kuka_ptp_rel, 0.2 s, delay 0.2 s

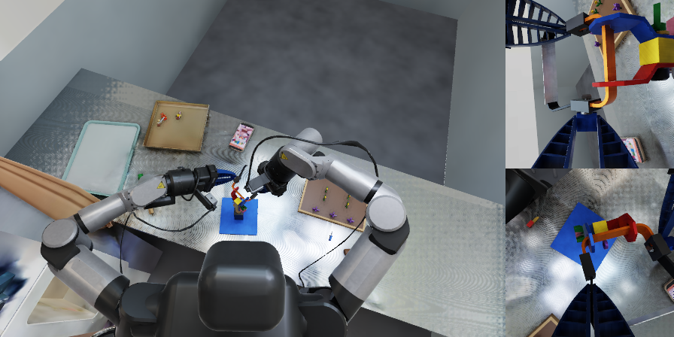R joints -115 -65 94 -92 50 -70 13, 386 -78 274, -7 35 -93, 84 52 13, 3. L joints -65 76 -64 -109 -46 -21 49, 441 32 263, 32 -85 -42, -28 34 -90, 21. Camera 30 -36 1193, 43 -1 -90, 1 -100 2

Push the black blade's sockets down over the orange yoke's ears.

R: GRIP(0.0)
L: PTP_REL {A1 14.27, A2 -11.54, A3 13.79, A4 4.41, A5 2.88, A6 -6.41, A7 17.94}
L: GRIP(0.0)
